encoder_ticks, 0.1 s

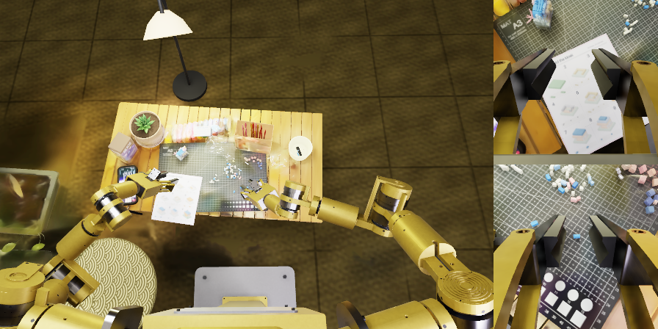R joints -50 83 23 -68 16 56 43, 463 -18 38, 47 33 -82, 57 -82 0, 25. L joints 69 74 -56 -103 -16 84 -18, 471 272 124, 41 -28 -87, -56 -83 0, 38. Camera 71 -33 1379, 34 1 -94, -1 -100 -2
1476,2992,2307,1269,2225,2685,2542,25,2828,2895,1405,877,1868,3002,1843,38

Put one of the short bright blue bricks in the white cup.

1475,2996,2307,1279,2221,2682,2542,26,2828,2895,1405,877,1868,3002,1843,40
